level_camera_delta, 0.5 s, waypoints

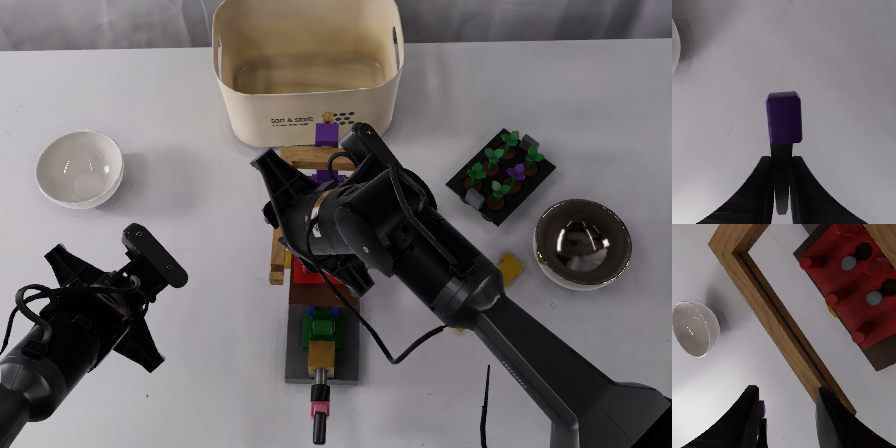R -49 733 368, -40 84 37, 59 55 -59, 31. L -252 854 334, -15 88 44, 64 43 -63, 9. Camera 968, 0 89 45, 100 0 0

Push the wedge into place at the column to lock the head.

R504487459450533547501 L550442484524564531491
